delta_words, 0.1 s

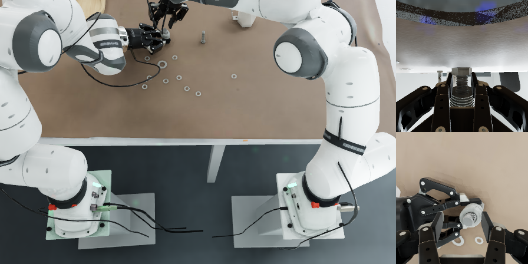R -115 906 783, -34 93 -11, 88 36 32, 57. L -109 965 776, 83 41 38, -42 -1 91, 31. Camera 985, 1 93 37, 100 -2 0

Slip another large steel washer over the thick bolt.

R right 6 up 29 near 15 ccw 1 tipright 3 open 1 L down 7 near 1 tipnear 1 cw 4 tipleft 1 close 31
